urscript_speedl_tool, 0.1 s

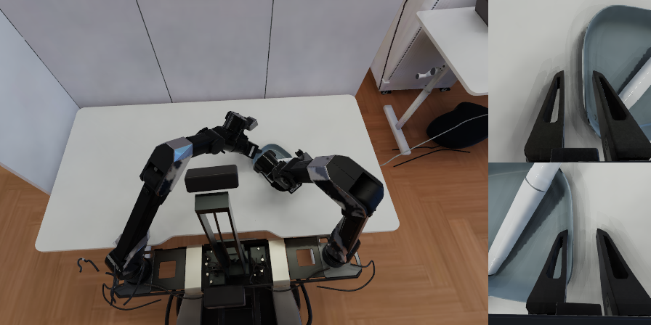R 146 863 433, 20 83 52, 66 28 -69, 25. L 42 856 536, 65 71 27, 66 -35 -67, 26. Camera 886, -1 87 49, 100 1 0

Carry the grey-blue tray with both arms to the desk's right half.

speedl(in_tool([0.049, 0.056, -0.205, -0.09, -0.02, -0.05]), a=5) # right
rq_move(186) # right
speedl(in_tool([0.091, -0.039, -0.191, 0.01, -0.03, -0.01]), a=5) # left
rq_move(186) # left
